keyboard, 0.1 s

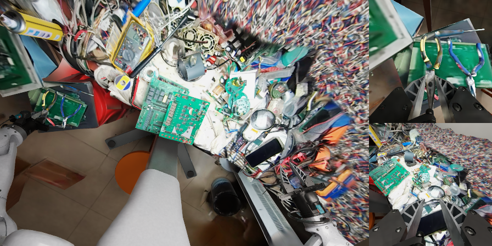R 357 537 -333, -22 74 63, 94 -1 34, 30. L -626 821 -221, 1 97 23, 94 7 -35, 20. Camera 770, 2 95 -31, 100 -2 0

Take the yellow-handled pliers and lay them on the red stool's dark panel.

R> d2 r1 w1 x1 L> x20
